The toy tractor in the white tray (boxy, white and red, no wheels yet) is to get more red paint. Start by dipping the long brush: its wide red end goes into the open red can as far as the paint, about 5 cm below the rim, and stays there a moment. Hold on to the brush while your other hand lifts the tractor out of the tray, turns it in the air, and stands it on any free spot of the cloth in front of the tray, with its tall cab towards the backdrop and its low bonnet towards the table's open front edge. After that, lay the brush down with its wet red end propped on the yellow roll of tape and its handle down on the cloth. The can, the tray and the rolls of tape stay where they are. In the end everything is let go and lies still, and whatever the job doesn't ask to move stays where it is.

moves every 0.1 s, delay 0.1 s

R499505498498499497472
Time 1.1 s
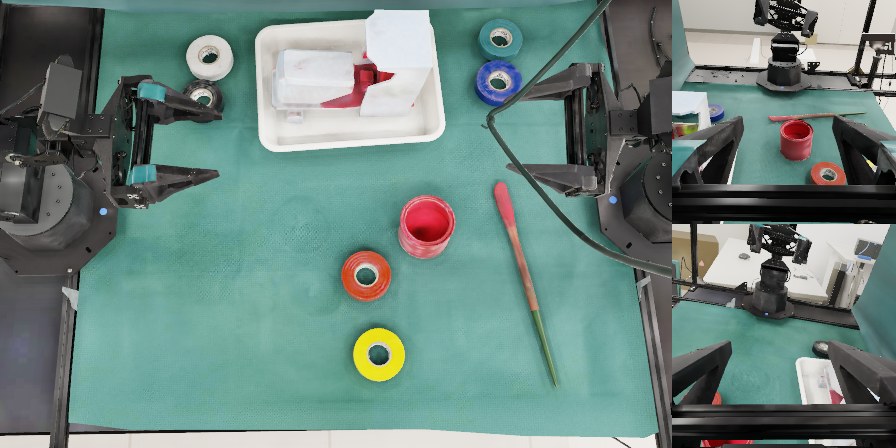C573 R547676331400501499499481598070 L464676327600503501501492400070

R498510497496499495472
R496520493493498489483
R494528489489497485500
R495533486487497482500
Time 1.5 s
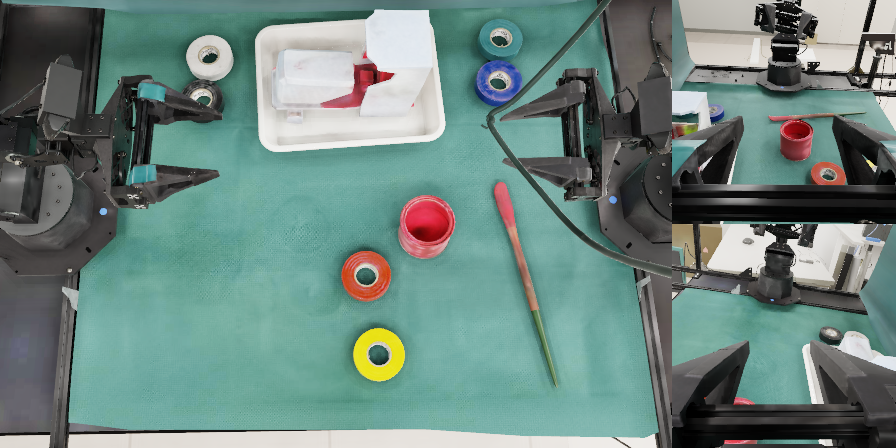C573 R547682330401510498496486599043 L464677327600503501501492400070

R496531485487497481500
R498528485487498481500
R500527485487499481500
R502526485487500482500
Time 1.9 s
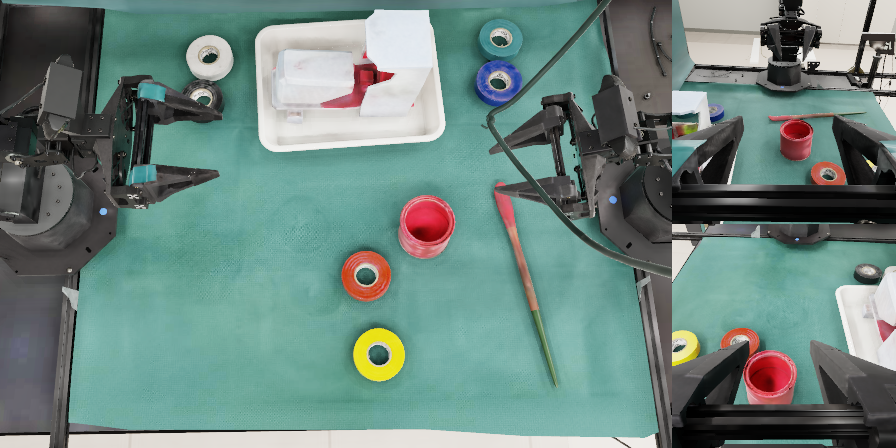C573 R547695325406534492492502600043 L464677327600503501501492400070

R503525484488501482500
R505524485489502481500
R507524485491502481500
R509523486492502481500
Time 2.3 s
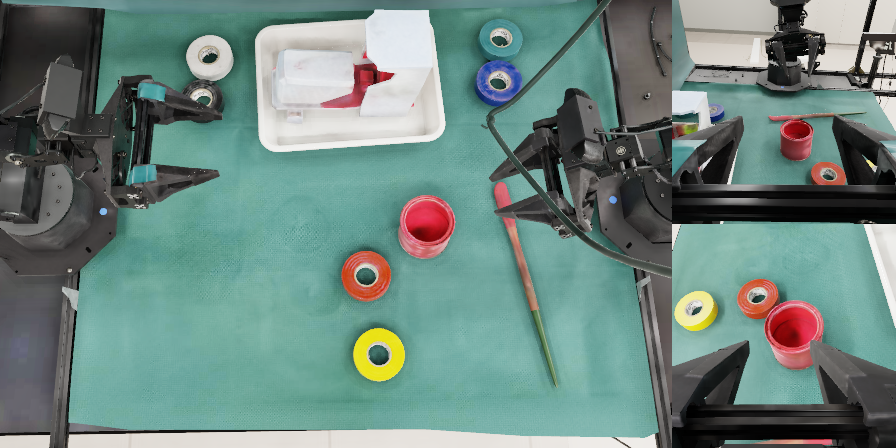C573 R550707321418556488498518598043 L464677327600503501501492400070

R510523487492503481500
R511521488492505481500
R512520488492507481500
R513519490494508481500
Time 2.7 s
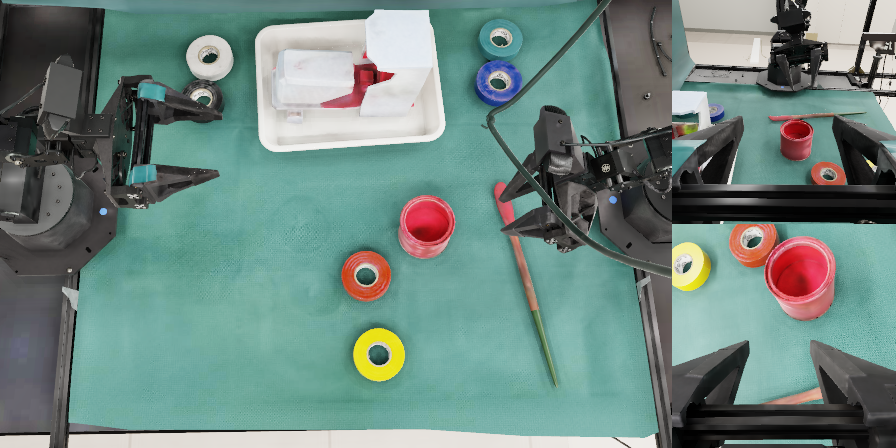C573 R555717317434574487509526596043 L464677327600503501501492400070

R514517491496508482500
R515516492497509482500
R515515493498510482500
R515514495500512482500
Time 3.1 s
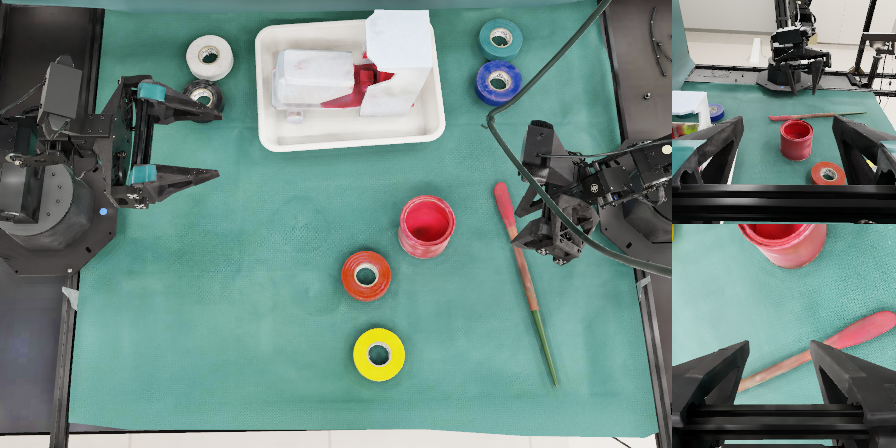C573 R562726315453588490528526592043 L464677327600503501501492400070

R515512496501512483500
R514509497502513485500
R514508498503514486500
R512507498505515488500
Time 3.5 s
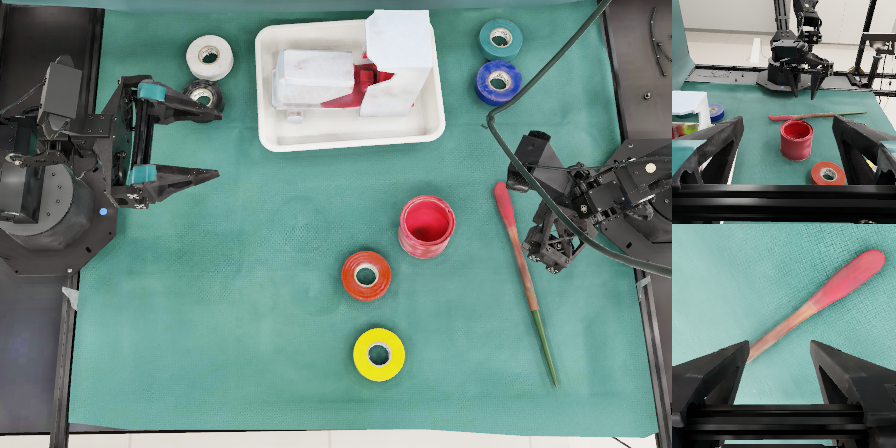C573 R568732314472596498549516586043 L464677327600503501501492400070

R511506499507516489500
R509505499508517490500
R507504499509517492500
R505503500510517495500
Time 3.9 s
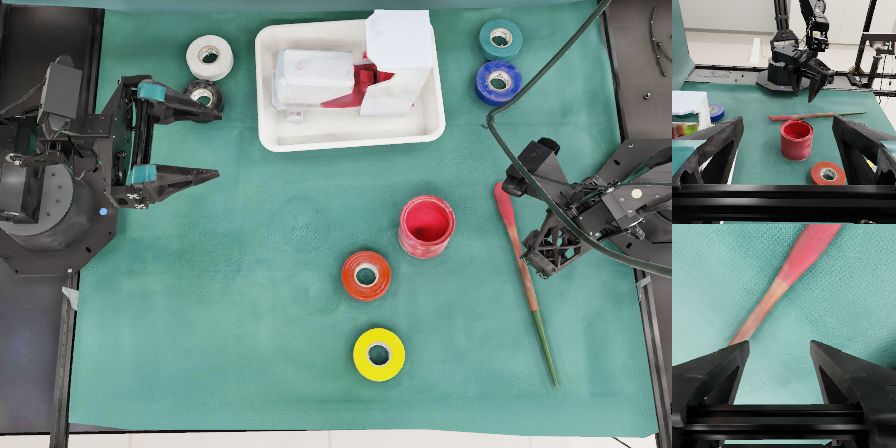C573 R574735315488599511568500573043 L464677327600503501501492400070

R502501499511517497500
R500501498512517499500
R498501497513517501500
R494501495512517505500
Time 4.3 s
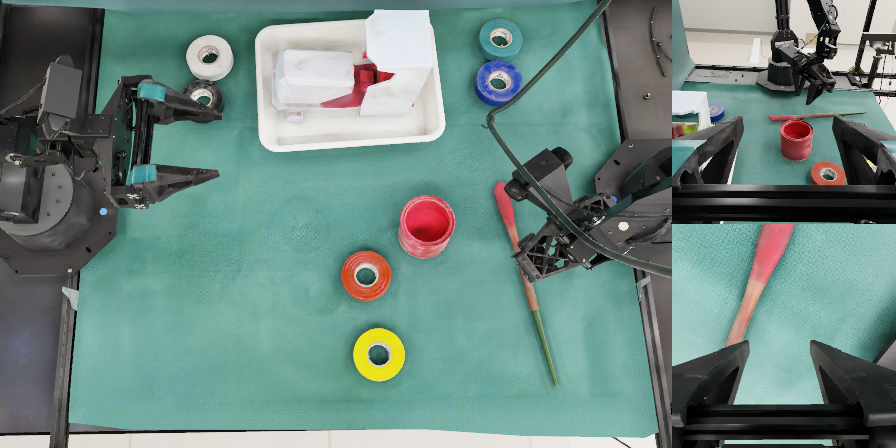C573 R575737315497596527583488554043 L464677327600503501501492400070

R493501494512517507500
R491501493510514509500
R491500492508511508500
R492500493506508507500
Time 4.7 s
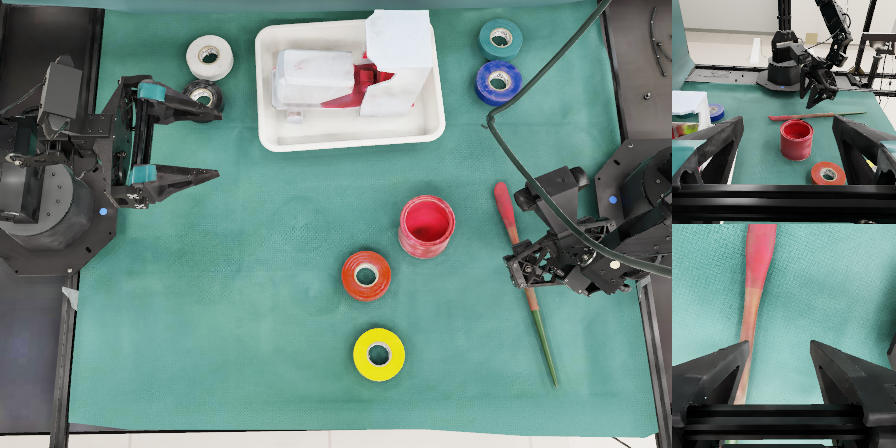C573 R574739313497592540594489534043 L464677327600503501501492400070

R493499494505506507500
R494498494504505507500
R494498494503505507500
R493498494502505506500
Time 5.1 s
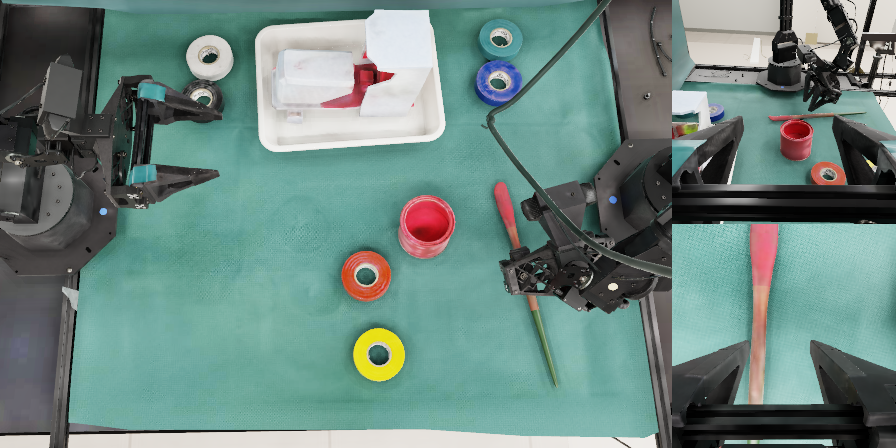C573 R572740311494589545597495525043 L464677327600503501501492400070

R495497496502502504500
R496496498
R498496498
R498495499
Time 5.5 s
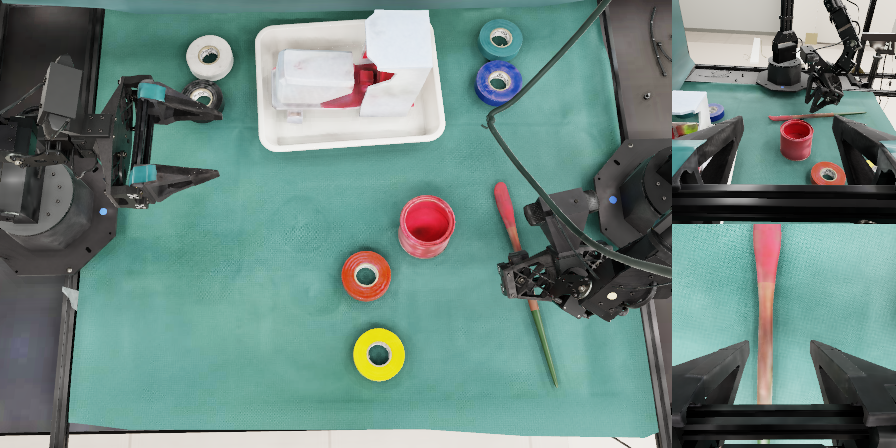C573 R571741310492588547598497522043 L464677327600503501501492400070

R498495499
R498495499
R498496499
R498496498
